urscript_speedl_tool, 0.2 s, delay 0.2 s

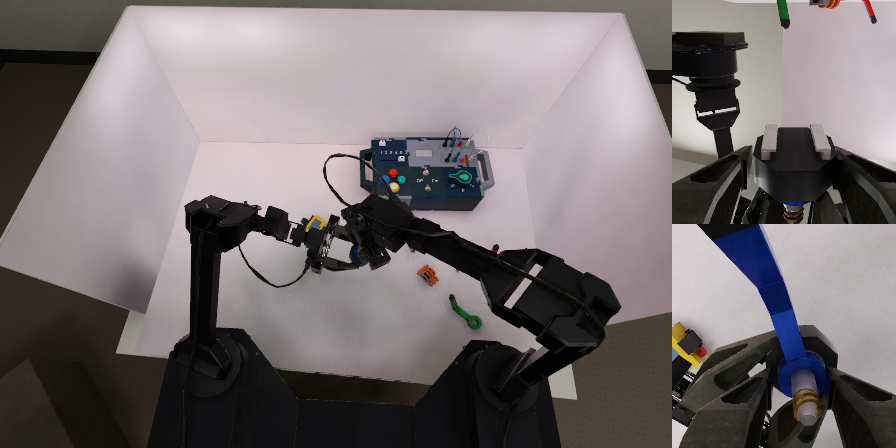R 53 754 274, -2 100 -3, 44 -2 -90, 33. L 50 780 276, 95 1 -32, 32 1 95, 51. Camera 922, -1 91 42, 100 1 0

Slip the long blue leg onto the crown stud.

speedl(in_tool([0.000, 0.000, 0.005, 0.01, 0.01, -0.01]), a=5) # right
rq_move(85) # right
speedl(in_tool([0.000, 0.000, 0.000, 0.00, 0.00, 0.00]), a=5) # left
rq_move(106) # left
